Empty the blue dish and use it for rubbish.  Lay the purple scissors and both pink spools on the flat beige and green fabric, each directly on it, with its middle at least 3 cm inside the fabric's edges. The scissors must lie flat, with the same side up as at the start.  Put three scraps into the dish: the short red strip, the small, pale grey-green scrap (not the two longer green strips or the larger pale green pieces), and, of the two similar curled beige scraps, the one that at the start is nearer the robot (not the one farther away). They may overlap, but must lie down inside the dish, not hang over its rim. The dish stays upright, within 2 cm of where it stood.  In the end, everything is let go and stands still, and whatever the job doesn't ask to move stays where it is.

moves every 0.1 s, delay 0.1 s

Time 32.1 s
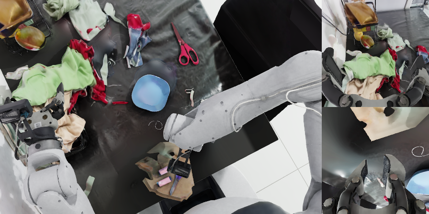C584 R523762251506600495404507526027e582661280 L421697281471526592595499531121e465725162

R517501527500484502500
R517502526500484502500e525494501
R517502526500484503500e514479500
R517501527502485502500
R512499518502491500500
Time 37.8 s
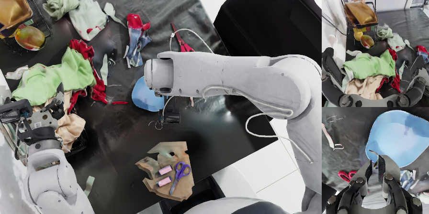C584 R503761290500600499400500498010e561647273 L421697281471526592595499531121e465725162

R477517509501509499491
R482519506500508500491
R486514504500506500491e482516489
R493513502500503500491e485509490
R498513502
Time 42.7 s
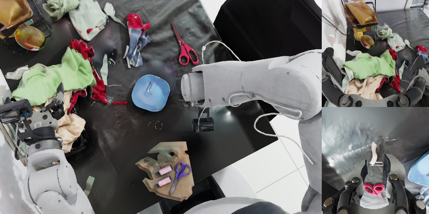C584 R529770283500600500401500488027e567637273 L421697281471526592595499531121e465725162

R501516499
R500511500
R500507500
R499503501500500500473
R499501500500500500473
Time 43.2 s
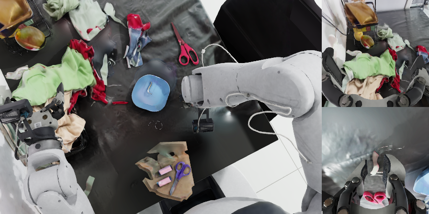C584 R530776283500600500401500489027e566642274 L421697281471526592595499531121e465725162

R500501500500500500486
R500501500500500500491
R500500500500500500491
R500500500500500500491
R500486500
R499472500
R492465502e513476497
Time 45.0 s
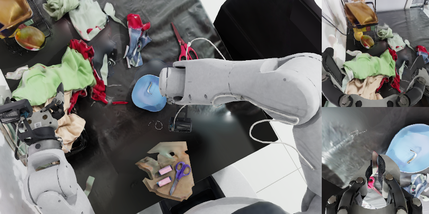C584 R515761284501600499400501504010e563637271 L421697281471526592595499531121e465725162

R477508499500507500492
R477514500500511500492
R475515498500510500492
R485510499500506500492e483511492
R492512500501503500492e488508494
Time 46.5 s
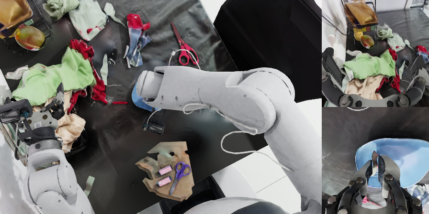C584 R499774283501600499403501525010e550652267 L421697281471526592595499531121e465725162

R500500501500501500511
R500499501501500500507
hold
hold
hold
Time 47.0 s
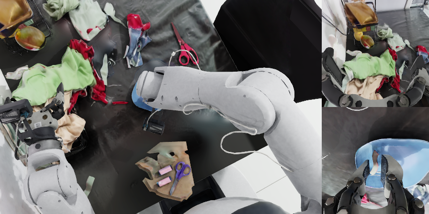C584 R500774283501600500403501525019e550652267 L421697281471526592595499531121e465725162

hold
R499489501
R500477500500501500500
R497476501499509502500
R495481501498515503500
R492486501498517504507
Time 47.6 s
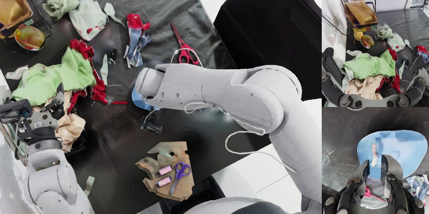C584 R499768283500600499405500531019e552647267 L421697281471526592595499531121e465725162

R489488500498517504507
R489492499497517503505
R488494500497517503500
R486496501498517504500
R485498500498517504500
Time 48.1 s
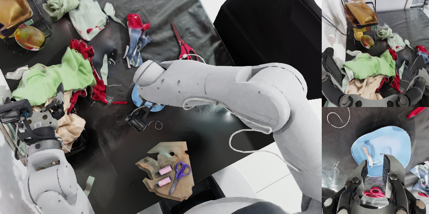C584 R493762282492600495422497563026e553645268 L421697281471526592595499531121e465725162

R484500499497517503500
R482501499497517503500
R481502498498517504500
R480502497498517504500e500513503
R480502497497517503500e500515503
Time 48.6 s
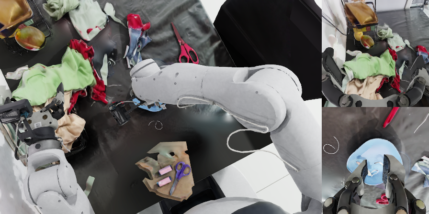C584 R484762282484599495447495585026e552649268 L421697281471526592595499531121e465725162

R480502497496518504500
R481502498497518504500
R482502497498516503500
R488502497498509501500
R490502497498507501500
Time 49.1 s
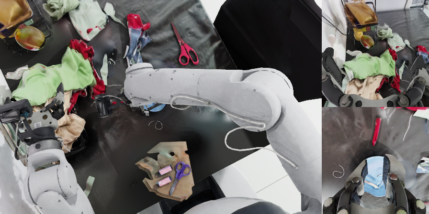C584 R475763281477597497475497597026e551654268 L421697281471526592595499531121e465725162

R489501499499509502500
R490501498499508502500
R492501498499506502500e502509502
R495501499499504501500e502508502
R495501499498505501500
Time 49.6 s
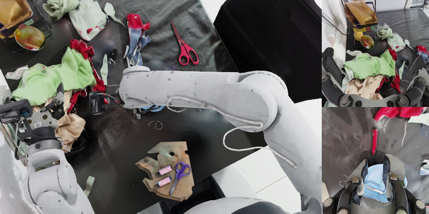C584 R471763281474597499487498599026e550657268 L421697281471526592595499531121e465725162

R493501500499506501500
R492501499499506501500
R494501498499504501500
R497500499
hold
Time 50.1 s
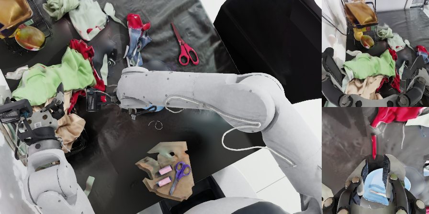C584 R468764281473596499496500600026e550659267 L421697281471526592595499531121e465725162

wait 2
R496510498
R493520497500499500500
R495525496
R497524497
R499520499
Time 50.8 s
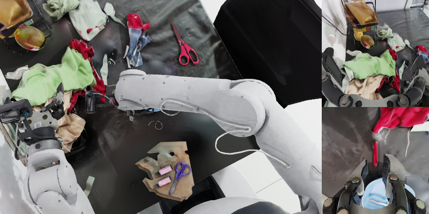C584 R466770280472596499496500600026e547666265 L421697281471526592595499531121e465725162

R500516499e500519497
R500511500e502515499
R500507498
R501504500500500500474
R501501501500499500474
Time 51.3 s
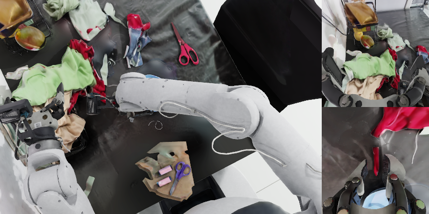C584 R465776279472596499496500600026e546672263 L421697281471526592595499531121e465725162

R501501501500499500487
R500501501500500500494
R501501501500500500494
R501501500500500500494
R501486500
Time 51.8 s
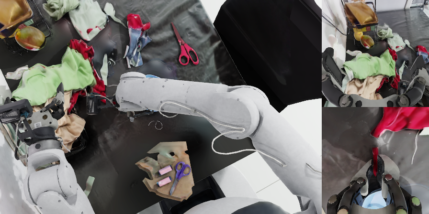C584 R465776280472596498495500600007e547671264 L421697281471526592595499531121e465725162

R501471500
R504461504
R509461506
R507476505e515486511
R502491503e508499505
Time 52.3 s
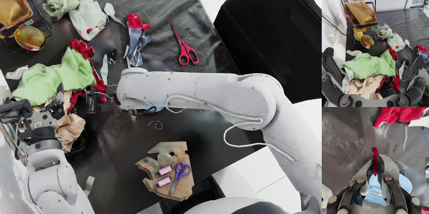C584 R468764280473596498495500600007e551662268 L421697281471526592595499531121e465725162

R500499498
hold
hold
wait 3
R507499501500504500494
R513499502500508500494
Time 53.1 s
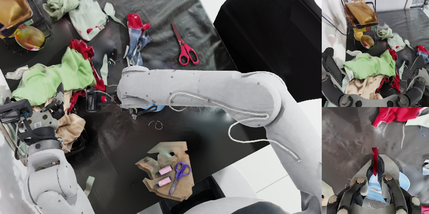C584 R468762281472596498495500600007e553661269 L421697281471526592595499531121e465725162

R521498502500513500494
R526497503500516500494
R526498502499516500494
R524499503499517500494
R521503502500517500494
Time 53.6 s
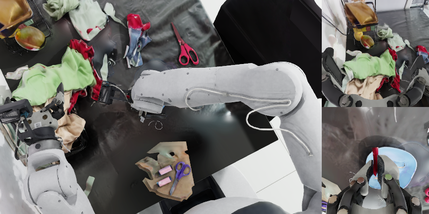C584 R479762282474596506520500598007e562658274 L421697281471526592595499531121e465725162

R519507502500517501494e519511507
R514514500499517501494e514519505
R510519498499515500494
R505515497499509500494
R501512497499504500494
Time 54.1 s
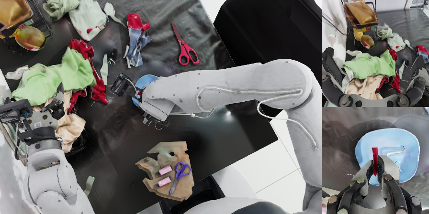C584 R488767283477596514550499587007e569663277 L421697281471526592595499531121e465725162

R500511500
R500511500
R500509500
R500508500
R499508500
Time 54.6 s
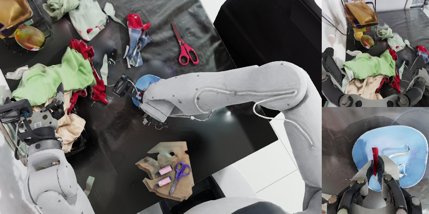C584 R488772283477596514553500585007e568667277 L421697281471526592595499531121e465725162

R499507500
R500506500
R500505500
R500503500500501500514
R499500500500501500511
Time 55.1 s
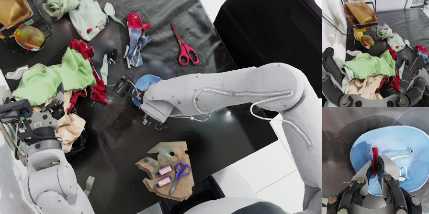C584 R488774283477596514553500585008e568669276 L421697281471526592595499531121e465725162

R499499500500500500508
hold
hold
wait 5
R500489500
R500478500
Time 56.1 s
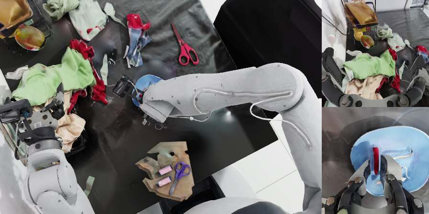C584 R488774283477596514553500585017e568667276 L421697281471526592595499531121e465725162

R499464501
R500455501
R499458502501500501540
R499465502501500501540e512486503
R500482501500500501540e508496502
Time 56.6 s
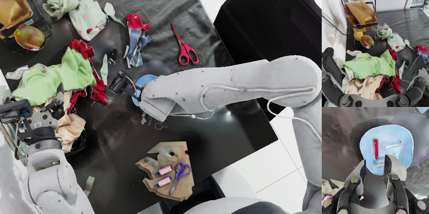C584 R488756283478596514553500585039e571658278 L421697281471526592595499531121e465725162

R499494500500500501540
R500500500500500500540
R500500500500500500540
R500500500500500500529
R500500500500500500516
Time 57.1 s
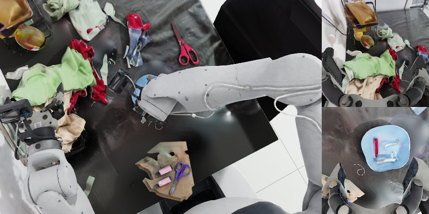C584 R488753283477596514553500585110e573657278 L421697281471526592595499531121e465725162

R500500500500500500505
hold
hold
hold
hold
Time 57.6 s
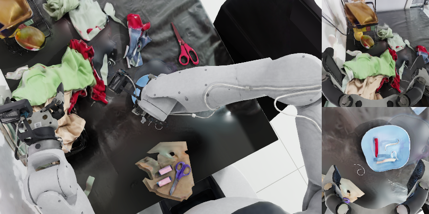C584 R488753283477596514553500585120e573657278 L421697281471526592595499531121e465725162

hold
hold
hold
hold
hold
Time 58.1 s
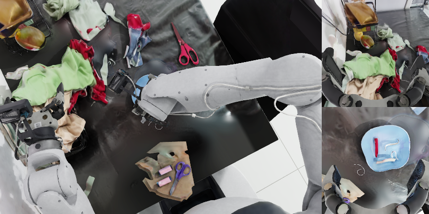C584 R488753283477596514553500585120e573657278 L421697281471526592595499531121e465725162

hold
hold
hold
hold
hold
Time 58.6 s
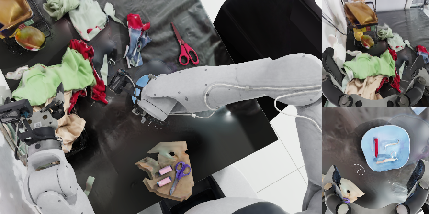C584 R488753283477596514553500585120e573657278 L421697281471526592595499531121e465725162

done
